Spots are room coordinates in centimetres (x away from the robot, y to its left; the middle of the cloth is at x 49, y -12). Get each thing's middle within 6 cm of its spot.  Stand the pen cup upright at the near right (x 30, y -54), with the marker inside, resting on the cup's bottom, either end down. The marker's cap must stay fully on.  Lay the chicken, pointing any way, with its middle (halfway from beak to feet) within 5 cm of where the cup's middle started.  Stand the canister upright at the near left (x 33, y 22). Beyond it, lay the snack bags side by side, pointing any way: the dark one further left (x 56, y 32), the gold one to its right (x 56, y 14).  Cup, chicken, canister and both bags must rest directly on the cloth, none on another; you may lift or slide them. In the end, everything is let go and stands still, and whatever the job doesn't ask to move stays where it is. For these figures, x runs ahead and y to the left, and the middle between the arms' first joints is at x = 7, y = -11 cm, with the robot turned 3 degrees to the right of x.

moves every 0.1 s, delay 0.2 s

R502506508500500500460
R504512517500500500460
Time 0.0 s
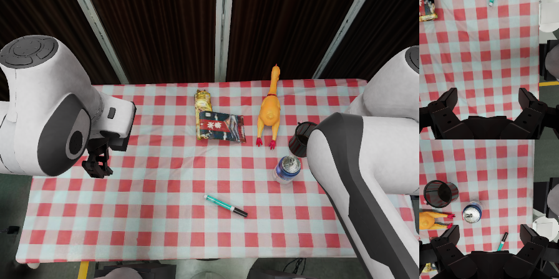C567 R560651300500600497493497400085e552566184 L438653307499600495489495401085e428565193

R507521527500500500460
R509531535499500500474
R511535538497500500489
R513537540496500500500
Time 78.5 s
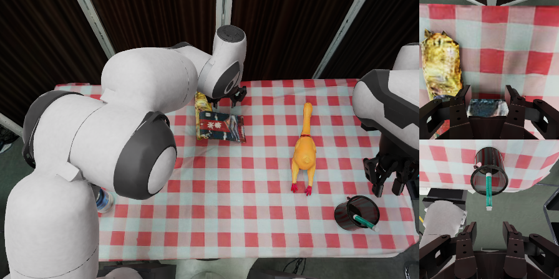C567 R599668287506576436600500509038e565558230 L506717376498600498600502504048e456591290

L505507488
L506506473
L504506459
L501503461
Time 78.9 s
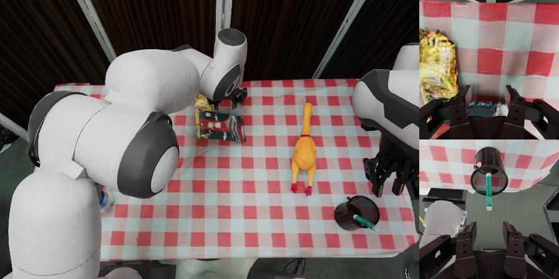C567 R599668287506576436600500509038e565558230 L507719375499600498600501504048e457592290

L501500461501506499500
L502497463502512499500
L504498464502519499500
L507498462501524498500
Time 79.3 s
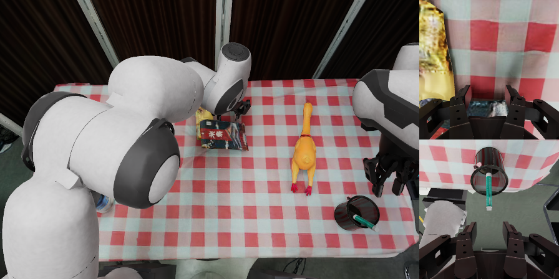C567 R599668287506576436600500509038e565558230 L509721365498600499600502502048e458588286

L507499461500527498500
L506499462500529498500
L503499462500530498500
L501499463500530497500
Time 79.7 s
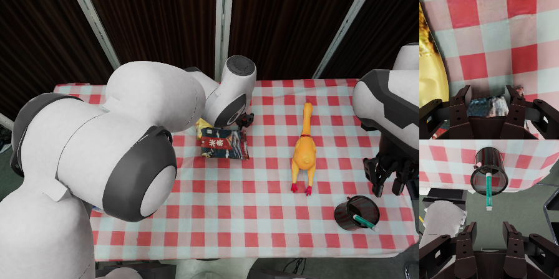C567 R599668287506576436600500509038e565558230 L511721355498600500598502480048e457584283

L497499463500529497500
L494499463500529497500
L491499463500529498500
L489499463499530498500
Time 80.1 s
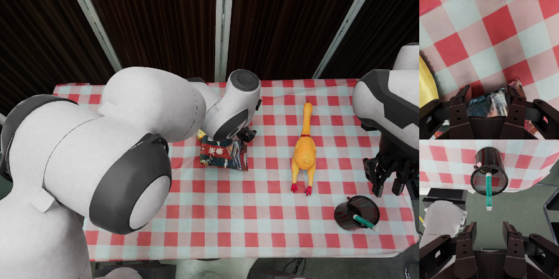C567 R599668287506576436600500509038e565558230 L512721345498600500588502453048e457581279

L487499464499530498500
L485498465500530497500
L483498466500529497500
L481498467500529497500
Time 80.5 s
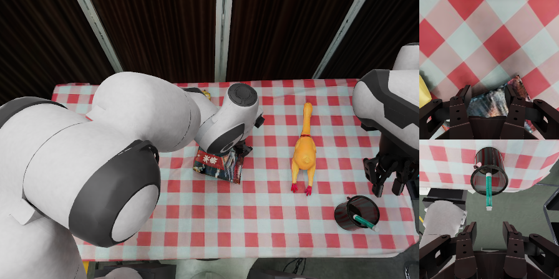C567 R599668287506576436600500509038e565558230 L510721335497600500571502429048e454577276

L478498468500529498500
L477498469500529498500
L475498471500529498500
L474498473500530497500
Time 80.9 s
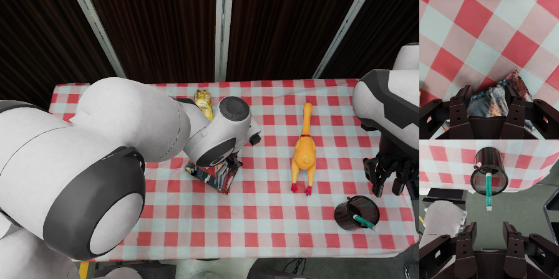C567 R599668287506576436600500509038e565558230 L505722327498600500548501412048e451574273

L472498475500530497500
L471498476500530498500
L469498478500529498500
L469498480500529498500
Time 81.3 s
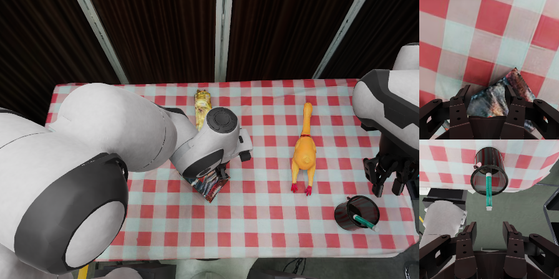C567 R599668287506576436600500509038e565558230 L498722320498600500521500402048e447571270

L467498483500529498500
L466498485500529498500
L460498491501525498500
L455499496501521498500
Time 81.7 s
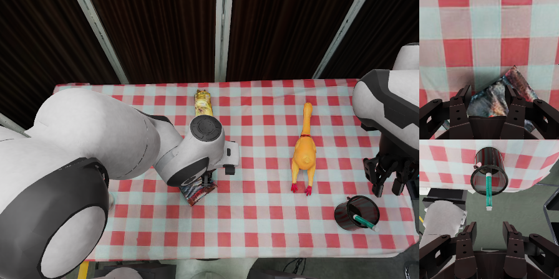C567 R599668287506576436600500509038e565558230 L489722315498600499492499400048e443568267

L463499499501515498500
L462499503501509498500
L461499506501505498500
L459499509501504498500
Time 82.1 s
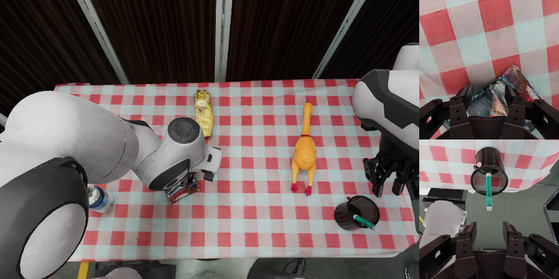C567 R599668287506576436600500509038e565558230 L477722315498600499474499404048e438566265

L454499511500503498500
L451500512
L452500512
L452501511
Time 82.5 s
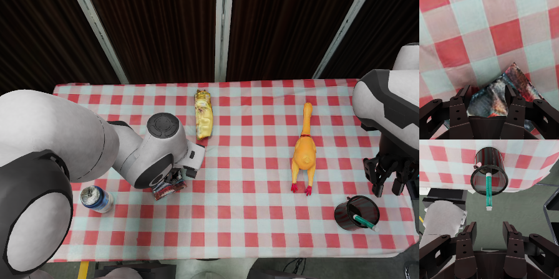C567 R599668287506576436600500509038e565558230 L465722318498600499470499404048e433566265

L453501511
L454501511
L454502511
L454502513
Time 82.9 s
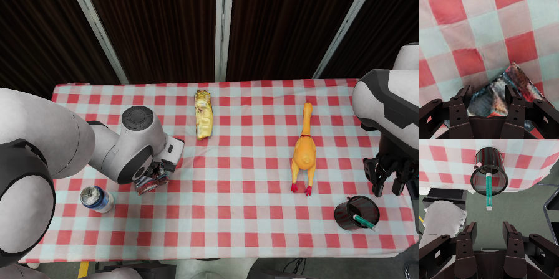C567 R599668287506576436600500509038e565558230 L451722323498600499470499405048e428566265

L455503514
L455503516501499497500
L455504517500499497500
L457505518500499497500
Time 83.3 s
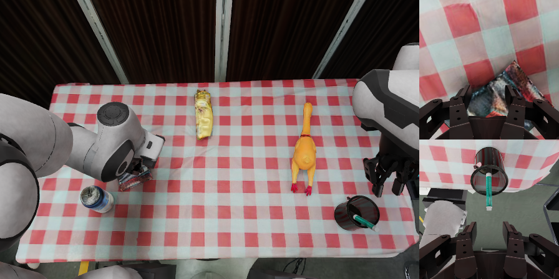C567 R599668287506576436600500509038e565558230 L437721326497600500469499405048e424566264

L457506519500500496500
L457508520499500496500
L458509519499500496500
L459510519499500496500
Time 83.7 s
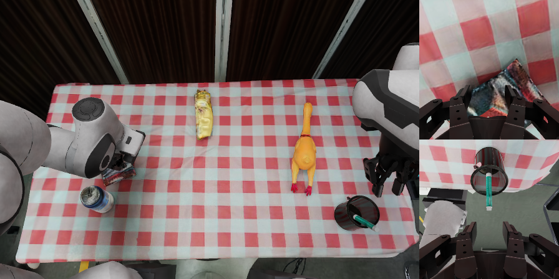C567 R599668287506576436600500509038e565558230 L422720330497600501470500405048e419566264

L463510518499500496500
L469510516498500496500
L474509514498499496500
L481509512498499496500
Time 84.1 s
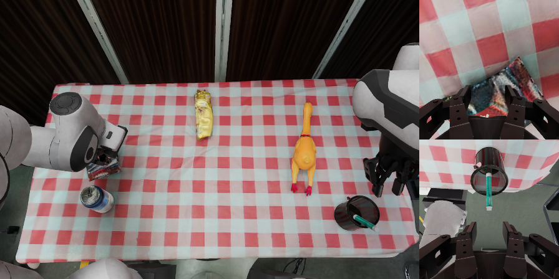C567 R599668287506576436600500509038e565558230 L410721334497600501469500405048e414568265

L485509510499500496500
L488509509499500496500
L489509508499500496500
L490509507499500496500
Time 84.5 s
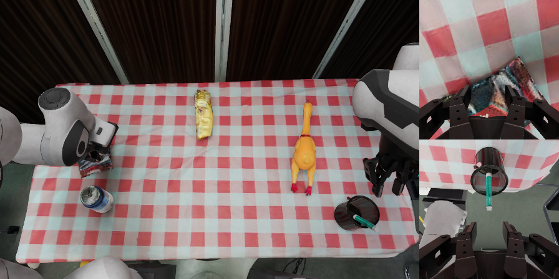C567 R599668287506576436600500509038e565558230 L403721336497600501469500405048e412569266

L490508507499500496500
L490508507499499496500
L490508507499499496500
L493509506499499496500
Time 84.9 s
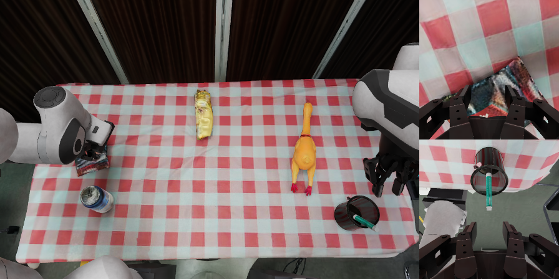C567 R599668287506576436600500509038e565558230 L400721337496600501469500405048e410570267

L496509505499500496500
L498509504499500496500
L499508504499500496500
L499508504499500496500
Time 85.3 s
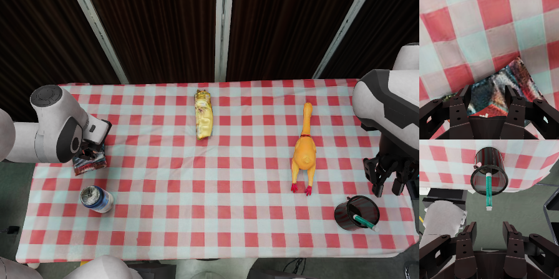C567 R599668287506576436600500509038e565558230 L398721338496600501470499405048e410570267

L499508504499500496500
L499508504499500496500
L500508504499500496500
L500508503500500496500
L501508502500500497500
L502508501
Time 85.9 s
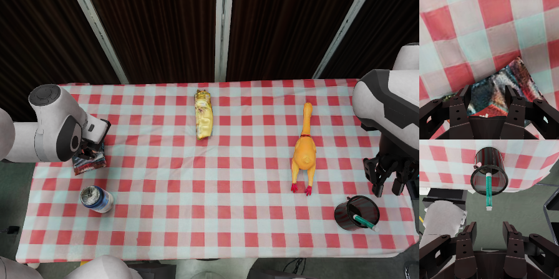C567 R599668287506576436600500509038e565558230 L398721339497600500470499405048e409570267

L503508501
L503507501
L503507501
L502507501
L503507501
L503507501
L503507501
L503507501
L503496501
L503484501
